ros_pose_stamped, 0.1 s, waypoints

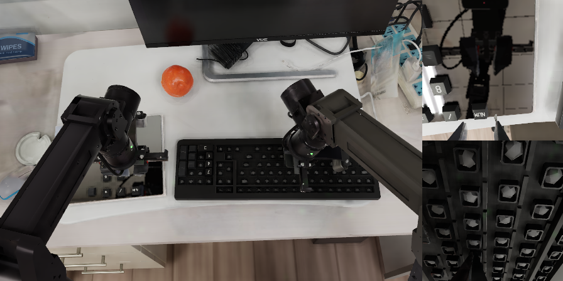R 317 -91 25, 0 24 -97, -100 2 0, 0. L 288 234 64, -5 0 -100, 0 -100 0, 24. Camera 5 7 867, 40 7 -91, 0 -100 -8
right_pose: {position: {x: 0.3168, y: -0.0908, z: 0.0247}, orientation: {x: -0.694, y: 0.709, z: 0.087, w: 0.086}}
right_gripper: {position: 0.0000}
left_pose: {position: {x: 0.2880, y: 0.2344, z: 0.0637}, orientation: {x: -1.000, y: 0.000, z: 0.023, w: 0.001}}
left_gripper: {position: 0.0239}

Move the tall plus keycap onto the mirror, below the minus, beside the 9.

right_pose: {position: {x: 0.3156, y: -0.0870, z: 0.0174}, orientation: {x: -0.696, y: 0.706, z: 0.097, w: 0.084}}
left_pose: {position: {x: 0.2931, y: 0.1998, z: 0.0656}, orientation: {x: -1.000, y: -0.022, z: 0.014, w: 0.000}}
left_gripper: {position: 0.0230}
